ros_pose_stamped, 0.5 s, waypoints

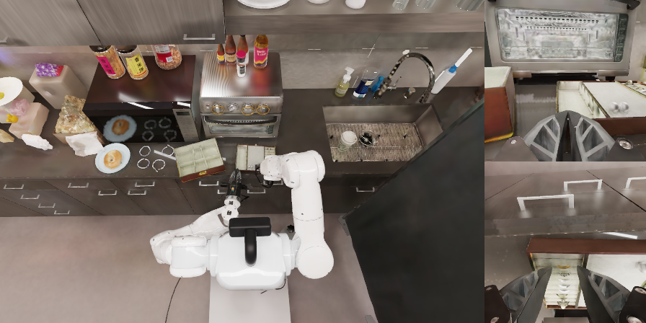R 480 -117 33, 47 -3 -88, 6 100 0, 29. L 462 48 29, 99 -13 -6, -13 -99 0, 0. Camera -128 20 1253, 47 0 -88, -1 -100 -1
right_pose: {position: {x: 0.4797, y: -0.1169, z: 0.0335}, orientation: {x: 0.028, y: 0.970, z: -0.006, w: 0.243}}
right_gripper: {position: 0.0294}
left_pose: {position: {x: 0.4618, y: 0.0483, z: 0.0287}, orientation: {x: 0.727, y: -0.048, z: 0.683, w: 0.047}}
left_gripper: {position: 0.0000}

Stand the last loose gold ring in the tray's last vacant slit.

right_pose: {position: {x: 0.4854, y: -0.1375, z: 0.0659}, orientation: {x: 0.135, y: 0.957, z: 0.044, w: 0.254}}
right_gripper: {position: 0.0285}
